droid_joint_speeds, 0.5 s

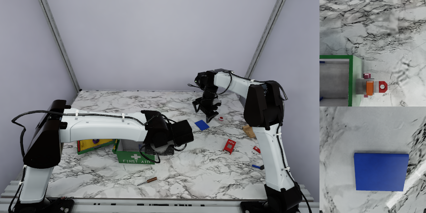R joints 21 134 120 -74 -1 82, 431 -234 69, 3 3 -100, -87 -49 -4, 86. L joints -74 121 103 -62 -28 -70, 200 -5 111, 50 -1 -86, -2 -100 0, 16. Camera -175 -1 643, 76 0 -65, 1 -100 1

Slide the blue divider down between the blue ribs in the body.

[0.00, 0.00, -0.01, 0.01, 0.00, -0.01, 0.10, 0.00, 0.00, 0.00, 0.00, 0.00, 0.00, 0.83]
